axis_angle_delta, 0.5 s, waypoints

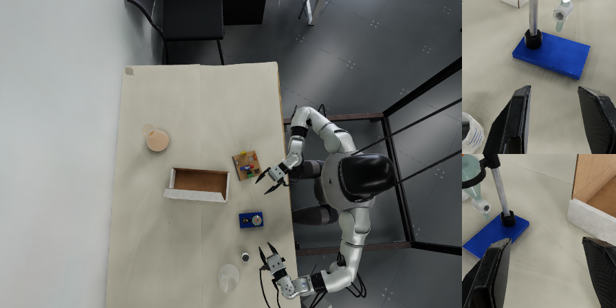R 280 -24 122, 78 52 -34, 54 -84 -4, 51. L 295 209 83, 30 -83 -47, -94 -35 2, 33. Camera 417 89 1143, -2 -25 -97, -100 10 0

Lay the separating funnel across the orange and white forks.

right position: 0.5 9.3 2.2; rotation: 0.21 -0.48 0.85 12.9; gripper: 5.2
left position: 0.0 0.0 0.0; gripper: 3.4
